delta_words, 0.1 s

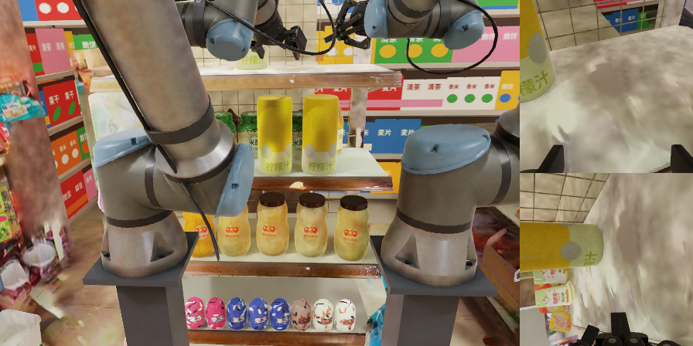R 173 23 979, -79 44 43, 39 90 -19, 0. L 49 61 957, 31 56 77, 92 3 -39, 88. Camera 380, -1 36 93, 100 2 0

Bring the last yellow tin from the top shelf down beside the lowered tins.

R left 6 up 4 away 15 tipaway 0 close 1 L left 9 away 9 tipaway 0
